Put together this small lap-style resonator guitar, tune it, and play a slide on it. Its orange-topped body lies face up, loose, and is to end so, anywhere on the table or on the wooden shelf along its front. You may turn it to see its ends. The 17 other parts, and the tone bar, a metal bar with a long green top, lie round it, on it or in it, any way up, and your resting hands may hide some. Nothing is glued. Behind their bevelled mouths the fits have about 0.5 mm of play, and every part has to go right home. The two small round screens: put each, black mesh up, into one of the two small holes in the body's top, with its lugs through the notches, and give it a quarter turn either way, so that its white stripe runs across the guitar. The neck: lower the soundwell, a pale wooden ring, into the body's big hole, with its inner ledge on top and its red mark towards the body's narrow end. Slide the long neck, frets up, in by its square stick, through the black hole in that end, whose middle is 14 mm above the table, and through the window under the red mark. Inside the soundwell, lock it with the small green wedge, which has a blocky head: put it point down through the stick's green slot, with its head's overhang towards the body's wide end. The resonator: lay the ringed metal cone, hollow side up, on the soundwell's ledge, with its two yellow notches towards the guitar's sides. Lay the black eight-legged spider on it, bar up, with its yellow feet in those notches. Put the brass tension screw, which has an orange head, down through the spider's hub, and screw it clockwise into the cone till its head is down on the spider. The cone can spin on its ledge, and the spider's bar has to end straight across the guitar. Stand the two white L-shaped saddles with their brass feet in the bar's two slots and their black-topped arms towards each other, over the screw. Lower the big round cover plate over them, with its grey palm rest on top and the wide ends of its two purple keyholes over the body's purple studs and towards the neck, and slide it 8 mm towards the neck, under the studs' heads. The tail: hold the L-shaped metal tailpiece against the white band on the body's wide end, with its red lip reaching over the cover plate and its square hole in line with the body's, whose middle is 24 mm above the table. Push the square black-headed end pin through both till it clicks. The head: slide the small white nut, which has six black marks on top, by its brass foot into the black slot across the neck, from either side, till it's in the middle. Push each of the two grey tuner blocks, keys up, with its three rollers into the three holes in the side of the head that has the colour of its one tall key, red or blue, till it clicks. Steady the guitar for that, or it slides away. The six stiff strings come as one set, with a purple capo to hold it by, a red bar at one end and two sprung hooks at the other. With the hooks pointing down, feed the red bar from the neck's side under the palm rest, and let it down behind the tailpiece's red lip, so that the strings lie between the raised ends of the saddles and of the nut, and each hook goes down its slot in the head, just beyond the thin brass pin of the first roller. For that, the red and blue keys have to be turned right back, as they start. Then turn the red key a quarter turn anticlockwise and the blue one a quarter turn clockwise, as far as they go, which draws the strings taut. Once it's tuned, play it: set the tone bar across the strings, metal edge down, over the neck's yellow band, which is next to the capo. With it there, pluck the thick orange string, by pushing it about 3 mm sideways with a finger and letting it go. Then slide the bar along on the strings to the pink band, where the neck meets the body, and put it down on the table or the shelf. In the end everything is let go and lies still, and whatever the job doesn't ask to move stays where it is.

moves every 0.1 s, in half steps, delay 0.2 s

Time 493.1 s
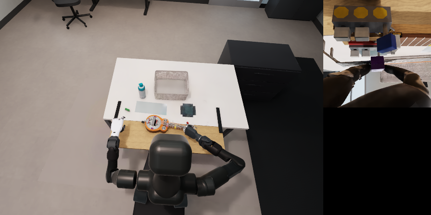C559 R566796381508562578401497513018e630760300 L439777380545576548509443582054e426799288

R496502498
R498504496
R496502496
R498504496
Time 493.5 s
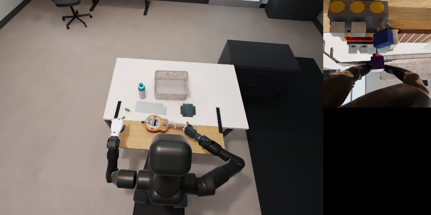C559 R565795381508561579401497512018e630760301 L439777380545576548509443582054e426799288

R498502498
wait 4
R498500500
R498500500
R496500500
R496502500
R496502500
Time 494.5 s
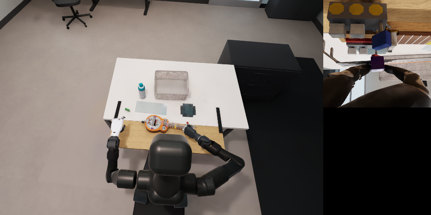C559 R564795381508561579401498512018e630760301 L439777380545576548509443582054e426799288

R496500500
R496500500
R496500500498498500490
Re500490506
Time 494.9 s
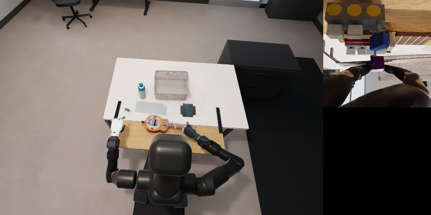C559 R564795381508561579401498512018e630760302 L439777380545576548509443582055e426799288

hold
hold
hold
hold
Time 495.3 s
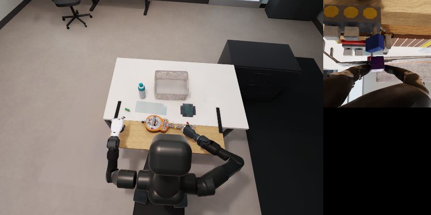C559 R562796380507562578400499510018e629760302 L439777380545576548509443582055e426799288

hold
hold
hold
R500500502
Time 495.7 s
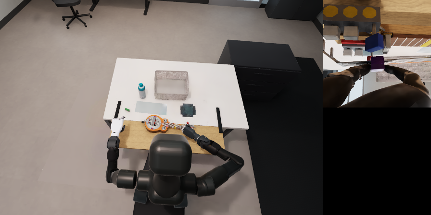C559 R562796381507562578401498510018e629760303 L439777380545576548509443582055e426799288

R500500502502502500490
hold
R500502500
hold
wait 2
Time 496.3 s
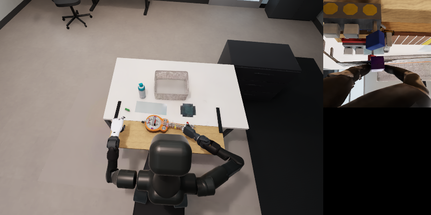C559 R563795381507561579401498511018e629760303 L439777380545576548509443582055e426799288

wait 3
R500502500
hold
R498502500
hold
R496500500
R494500500
R494500500
R494502500
R496502500
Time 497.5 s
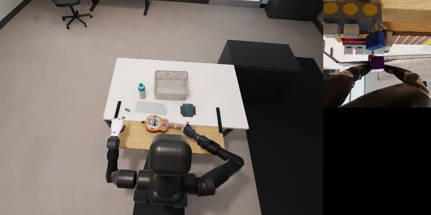C559 R563796381508561579401498512018e629760303 L439777380545576548509443582055e426799288

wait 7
R498502500
hold
R496500500
R494500500
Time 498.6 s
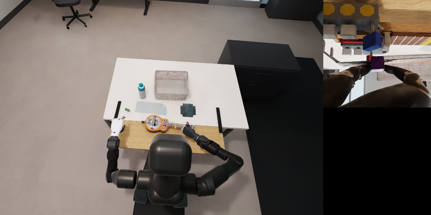C559 R562796381507561579401498511018e629760303 L439777380545576548509443582055e426799288

R494500500
R492498501
R494498502
R492498503
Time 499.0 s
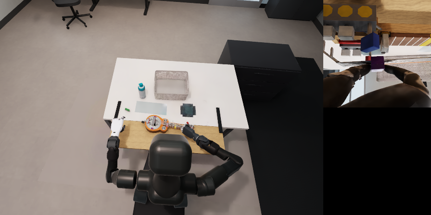C559 R562796381508562578401498512018e628761303 L439777380545576548509443582055e426799288

R492498503
R494498502
R494498502
R494498502
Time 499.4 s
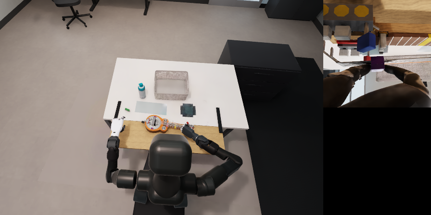C559 R561796382508561579401497512018e628761304 L439777380545576548509443582055e426799288

R494498500
R496498500
R496498500
R496498500
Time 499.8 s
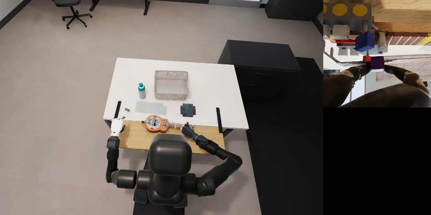C559 R560796382508561578401498512018e628761304 L439777380545576548509443582055e426799288

R496498500
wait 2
R498500500
R500500498
R502498498
R504498498
R504500496
R502500494
R502500494
R504500496
R504500496
R502502496
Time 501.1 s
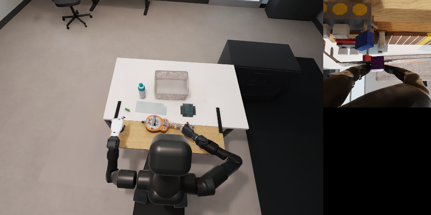C559 R560796382508561579401498512018e628761304 L439777380545576548509443582055e426799288

R502502496
R504502498e504490502
Re504490504
R504498502
R504498504
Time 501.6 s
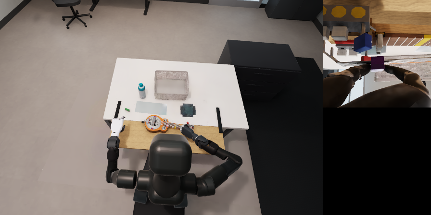C559 R559796381507561579401498511018e628761304 L439777380545576548509443582055e426799288

hold
hold
hold
hold
hold
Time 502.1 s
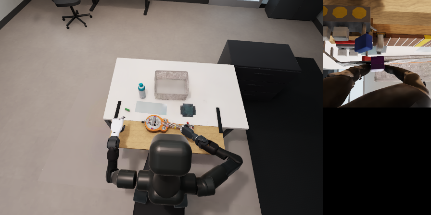C559 R560796381507561579401498511018e628760305 L439777380545576548509443582055e426799288

R498500500
hold
R494500500
R492500501
R490500501
R490502501
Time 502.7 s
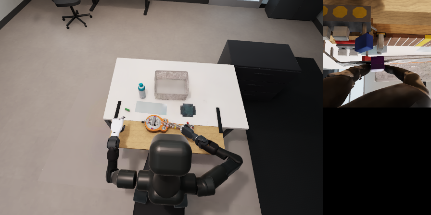C559 R560796381508561579401498512018e628760305 L439777380545576548509443582055e426799288

R488502501
R488502501
R486500501
R486502501
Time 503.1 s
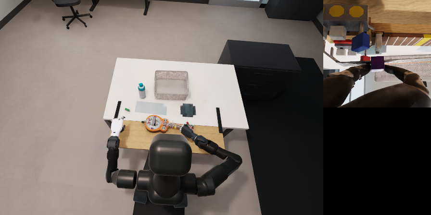C559 R559796382508561579401498512018e627761306 L439777380545576548509443582055e426799288

R486502501
R484502501
R486500501
R486500501
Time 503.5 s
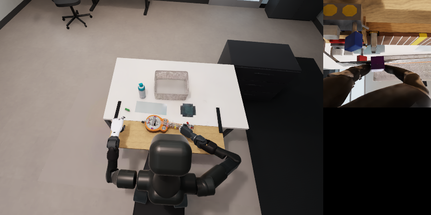C559 R557796382508561579401497512018e626761307 L439777380545576548509443582055e426799288

R490500501
R492500499
R496500498
R494502498
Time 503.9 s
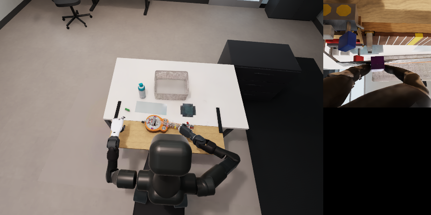C559 R556796382508561579401498512018e625762307 L439777380545576548509443582055e426799288

R496502498
R496502498
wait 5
R498502500
hold
R496504500
R494504502
R490504503
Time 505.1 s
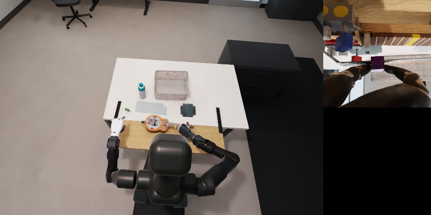C559 R555796382508561579401497512018e625762308 L439777380545576548509443582055e426799288

R488504503500498502490
R486502505
R486502505
R484500505
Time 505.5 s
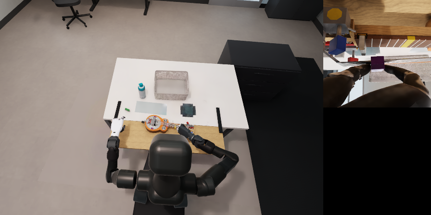C559 R553797382507562579401497511018e624763309 L439777380545576548509443582055e426799288

R486500505
R486500505
R488500505
R488500503
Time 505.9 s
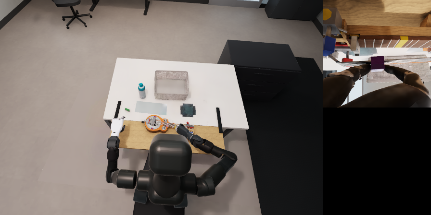C559 R550797383506561579401496510018e622764310 L439777380545576548509443582055e426799288

R488500503
R490500503
R490498505e495492512
R496498504e497492510
